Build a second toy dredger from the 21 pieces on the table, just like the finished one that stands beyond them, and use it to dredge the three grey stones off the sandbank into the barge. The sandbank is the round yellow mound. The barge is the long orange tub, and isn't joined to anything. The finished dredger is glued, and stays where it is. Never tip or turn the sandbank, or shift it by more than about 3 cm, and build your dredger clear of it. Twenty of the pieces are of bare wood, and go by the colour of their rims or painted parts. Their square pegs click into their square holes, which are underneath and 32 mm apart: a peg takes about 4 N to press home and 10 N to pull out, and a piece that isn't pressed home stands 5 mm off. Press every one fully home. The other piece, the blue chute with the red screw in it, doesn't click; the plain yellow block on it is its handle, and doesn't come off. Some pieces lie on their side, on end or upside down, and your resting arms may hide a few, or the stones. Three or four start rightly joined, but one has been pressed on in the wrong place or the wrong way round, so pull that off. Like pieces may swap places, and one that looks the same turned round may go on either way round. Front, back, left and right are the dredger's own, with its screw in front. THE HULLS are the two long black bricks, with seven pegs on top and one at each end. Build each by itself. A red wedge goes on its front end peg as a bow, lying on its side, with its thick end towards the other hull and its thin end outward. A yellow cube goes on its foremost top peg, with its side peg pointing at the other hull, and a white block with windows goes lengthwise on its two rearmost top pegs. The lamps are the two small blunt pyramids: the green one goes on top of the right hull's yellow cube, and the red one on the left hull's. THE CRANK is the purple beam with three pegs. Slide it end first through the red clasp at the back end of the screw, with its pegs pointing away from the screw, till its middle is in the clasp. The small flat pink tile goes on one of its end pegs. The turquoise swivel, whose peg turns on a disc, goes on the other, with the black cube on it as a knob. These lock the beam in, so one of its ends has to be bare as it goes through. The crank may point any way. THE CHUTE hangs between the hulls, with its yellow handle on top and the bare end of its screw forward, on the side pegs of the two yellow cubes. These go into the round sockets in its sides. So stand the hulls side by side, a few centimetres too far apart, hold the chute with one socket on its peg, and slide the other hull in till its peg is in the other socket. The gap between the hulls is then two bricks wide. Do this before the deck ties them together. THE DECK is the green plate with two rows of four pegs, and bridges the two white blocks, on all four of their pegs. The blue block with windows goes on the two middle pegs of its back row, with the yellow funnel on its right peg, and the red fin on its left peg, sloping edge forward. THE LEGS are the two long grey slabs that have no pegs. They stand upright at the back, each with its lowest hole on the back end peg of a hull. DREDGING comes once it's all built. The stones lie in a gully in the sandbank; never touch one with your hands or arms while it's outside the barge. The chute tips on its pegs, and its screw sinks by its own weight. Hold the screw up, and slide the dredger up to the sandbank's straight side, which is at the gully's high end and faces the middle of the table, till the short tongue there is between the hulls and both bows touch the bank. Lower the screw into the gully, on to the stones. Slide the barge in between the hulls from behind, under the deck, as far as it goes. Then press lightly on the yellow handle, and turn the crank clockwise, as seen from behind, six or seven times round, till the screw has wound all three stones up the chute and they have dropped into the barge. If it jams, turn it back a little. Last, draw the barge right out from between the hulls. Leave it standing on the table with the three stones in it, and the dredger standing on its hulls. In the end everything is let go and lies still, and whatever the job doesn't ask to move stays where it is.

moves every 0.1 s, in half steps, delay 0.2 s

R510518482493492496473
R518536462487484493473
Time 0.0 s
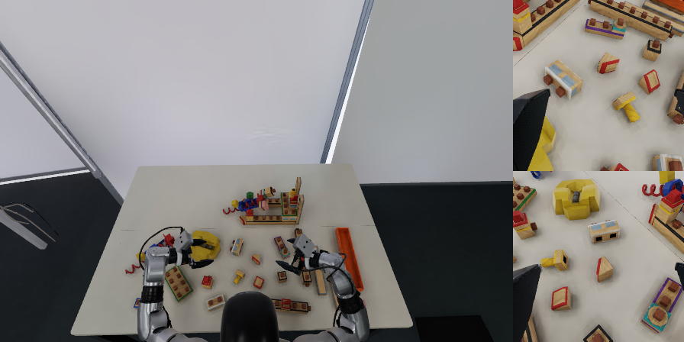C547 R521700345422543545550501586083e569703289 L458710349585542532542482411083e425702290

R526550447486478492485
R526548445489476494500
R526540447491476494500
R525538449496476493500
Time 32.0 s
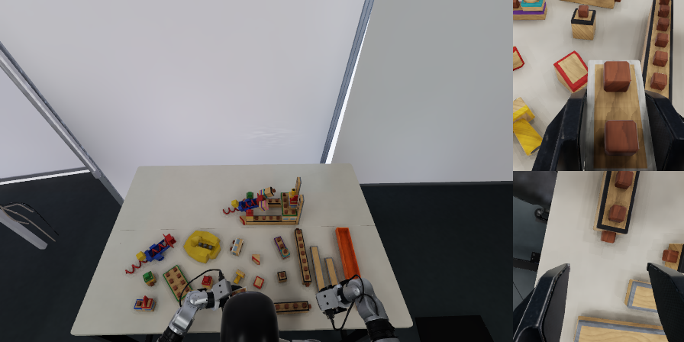C547 R553728312458591500472487595048e577684265 L492732320587541525529497405031e431720268

R557524519499526507500 L633500445480522497490
R560532514513526521500 L631508447493522507490
R548532505521526530500 L617522455507518518490
R537518505523520528500 L603530464519516524490
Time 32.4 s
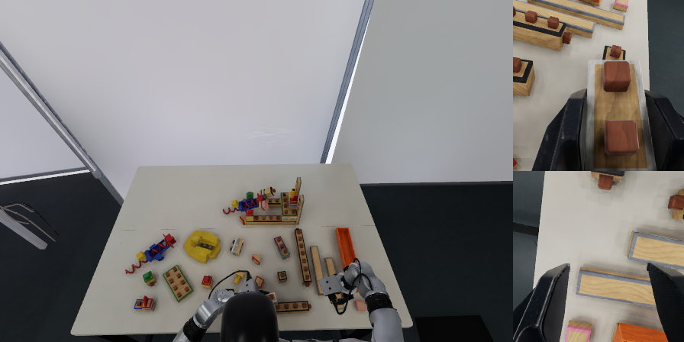C547 R562729317468595494479500598048e574671276 L516729313593536510518481403031e444726279

R520504508520512520500 L578538475524514527490
R511494514514506508500 L558542481526512525490
R506490514510504501500 L531530491517506517490
R509498503 L514514494510504507490
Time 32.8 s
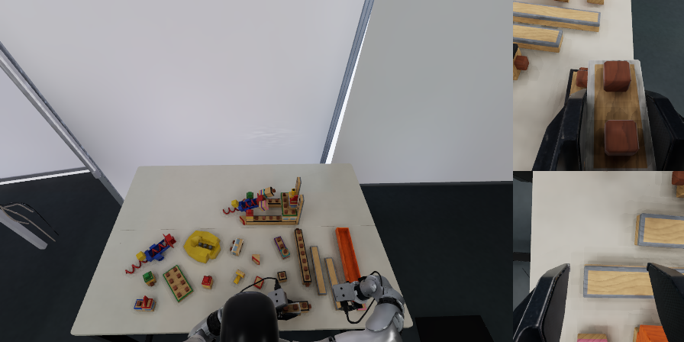C547 R567733316455589504489490599048e573670281 L534733307588547505509493401031e457727287

R510502499 L507500499
R513506493 L506496500
R511502497 L504494501
R507500499 L506492500
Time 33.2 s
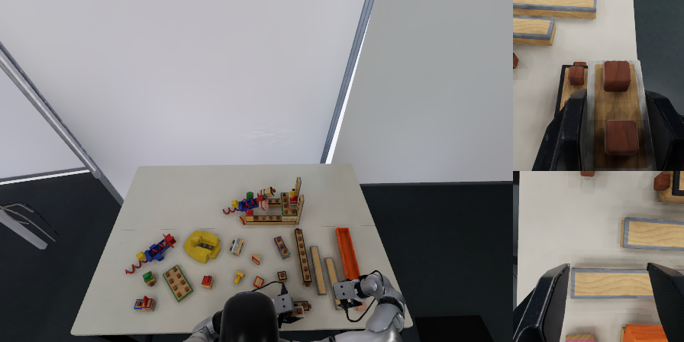C547 R567732317455589507490486599048e573670280 L536737306585552505507497400031e459726288

L504494501
L503496500
L503496500
hold
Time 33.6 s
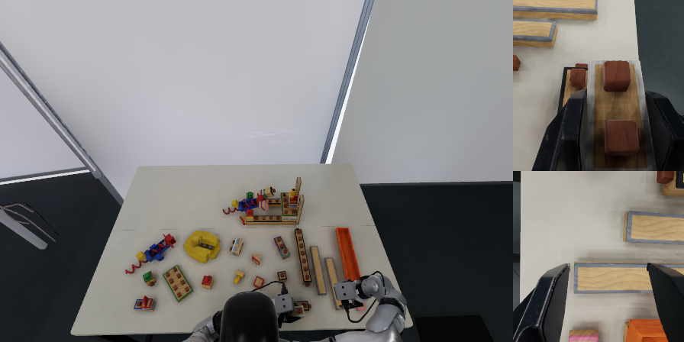C547 R568732317455589508490487599048e573670280 L536736306585552505507499400031e459726289

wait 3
L510500510
L517502520
L524502530497500500490
L526502534
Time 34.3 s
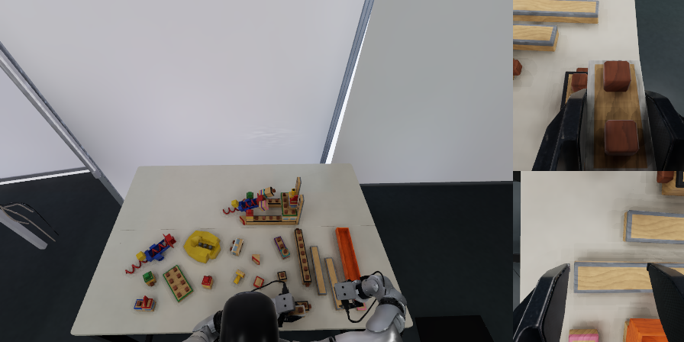C547 R568732317456589508490487599048e573670280 L537736307586551506507499400031e460726289

L524502535497500497490
L521504532
L513510521
L506514511
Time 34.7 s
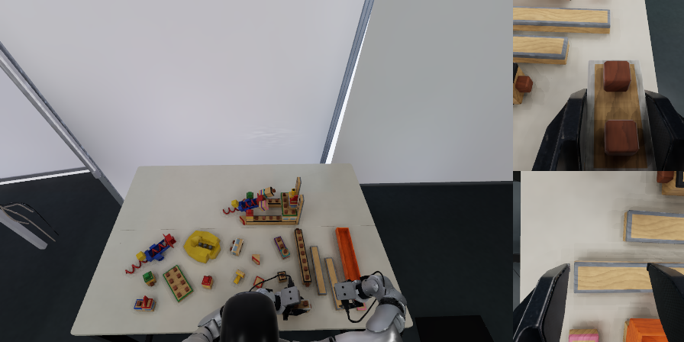C547 R568732317456589508490487599048e573670280 L542736312586551504506498400031e464724293

L500518506499500501490
L496522501
L490518504
L486518506497498506490
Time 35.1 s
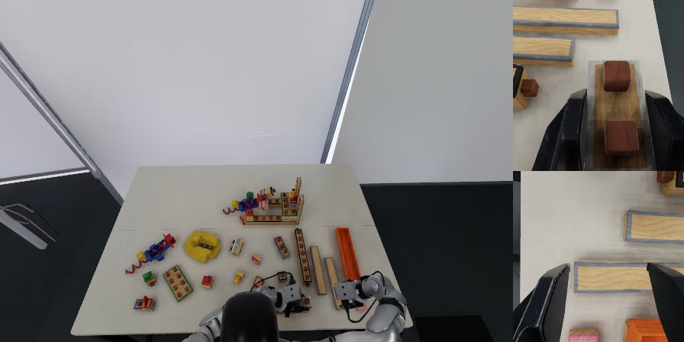C547 R568732317456589508490487599048e573670280 L544738314587550504506498400031e464723293

L487518507497496506490
L492518509496496507490
L496518507496496507490
L499518504496496507490
